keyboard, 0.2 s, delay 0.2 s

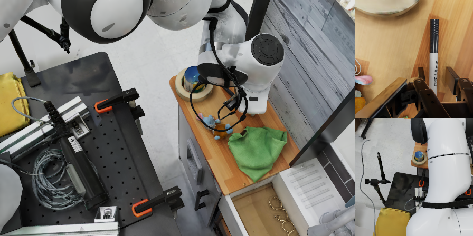R 185 903 520, 2 98 22, 76 -16 64, 35. Camera 923, 0 89 46, 100 0 0

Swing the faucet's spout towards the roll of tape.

> a6 r37 s13 q1 z18
